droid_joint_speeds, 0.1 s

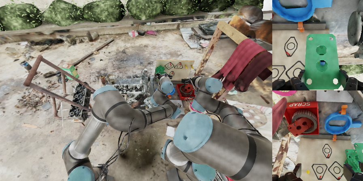R joints 53 -97 131 -170 -66 -22, 558 -420 270, 76 -6 -64, 8 100 0, 84. L joints 31 -47 81 -177 -47 -27, 695 -248 223, 89 -15 -44, 16 99 0, 70. Camera -43 26 924, 63 -4 -77, -8 -100 -2

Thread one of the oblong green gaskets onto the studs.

[0.00, 0.00, 0.00, 0.00, 0.00, 0.00, 0.04, 0.09, -0.05, -0.24, 0.68, -0.37, -0.12, 0.66]
